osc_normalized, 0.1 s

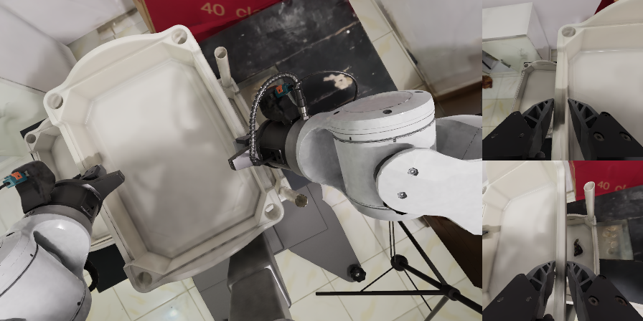R 296 -109 331, 36 38 -85, 6 -92 -38, 18. L 360 165 332, 52 9 -85, 6 -100 -7, 22. Camera 251 -82 767, 4 -2 -100, -42 -91 0

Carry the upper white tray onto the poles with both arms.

[-0.029, -0.098, -0.024, -0.002, -0.004, 0.014, 1.00, -0.034, -0.096, -0.026, 0.002, -0.003, 0.005, 1.00]
